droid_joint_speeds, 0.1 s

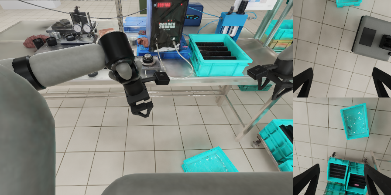R joints -47 78 -41 -100 -7 2 -88, 461 -398 190, -14 -1 -99, 98 11 -14, 63. L joints -52 54 -54 -135 30 76 -37, 408 73 179, 7 -25 -97, -97 -26 -1, 85. Torso joints 709. Base. Camera 66 62 564, 70 -1 -71, -1 -100 0

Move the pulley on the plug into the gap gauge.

[0.00, 0.00, 0.00, 0.00, 0.00, 0.00, 0.00, 0.28, 0.00, 0.00, 0.00, 0.00, 0.00, 0.00, 0.00, 0.07, 0.000, 0.048, 0.005, -0.01]
